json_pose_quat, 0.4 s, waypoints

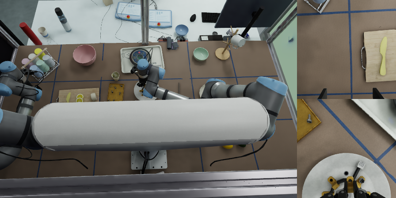R 511 22 79, 0 -1 -100, 73 -68 0, 15. L 390 809 215, -13 2 -99, -4 -100 -2, 88. Camera -165 23 1438, 37 -2 -93, -4 -100 1
{"right": {"position": [0.511, 0.022, 0.079], "rotation": [0.004, 0.918, 0.397, -0.002], "gripper": 0.015}, "left": {"position": [0.390, 0.809, 0.215], "rotation": [0.009, -0.998, 0.022, 0.063], "gripper": 0.088}}

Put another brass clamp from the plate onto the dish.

{"right": {"position": [0.507, 0.031, 0.075], "gripper": 0.000}}
